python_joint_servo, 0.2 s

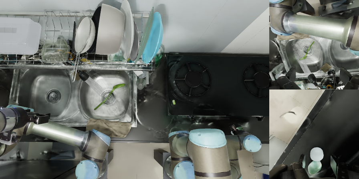R joints 4 -91 146 -162 -81 -29, 203 -618 41, 18 -25 -95, 82 58 0, 55. L joints -18 -160 75 -12 -75 -95, 265 411 458, 22 -17 -96, 21 97 -13, 87. Camera 179 29 1295, 23 -1 -97, 1 -100 2
right.servo_j([0.069, -1.581, 2.554, -2.827, -1.418, -0.505])
right.gripper.move(0.055)
left.servo_j([-0.311, -2.797, 1.315, -0.210, -1.307, -1.657])
left.gripper.move(0.087)

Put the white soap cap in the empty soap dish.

right.servo_j([0.079, -1.499, 2.559, -2.915, -1.421, -0.495])
right.gripper.move(0.054)
